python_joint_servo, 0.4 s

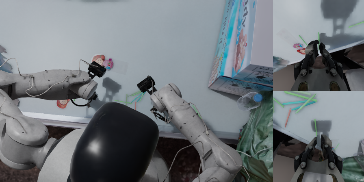R joints -38 -66 7 -83 -42 3 74, 337 -74 51, 2 1 -100, 87 -48 1, 14. L joints 52 -39 -12 -104 18 44 -52, 246 229 51, 0 0 -100, -14 -99 0, 2. Camera 111 -56 1737, 14 6 -99, 41 -91 0
right.servo_j([-0.657, -1.153, 0.117, -1.446, -0.736, 0.057, 1.300])
right.gripper.move(0.014)
left.servo_j([0.906, -0.688, -0.203, -1.818, 0.312, 0.763, -0.914])
left.gripper.move(0.002)

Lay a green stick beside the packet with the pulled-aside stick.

right.servo_j([-0.674, -1.230, 0.093, -1.350, -0.748, 0.053, 1.279])
left.servo_j([1.162, -0.614, -0.428, -1.787, 0.081, 0.861, -0.673])
left.gripper.move(0.000)
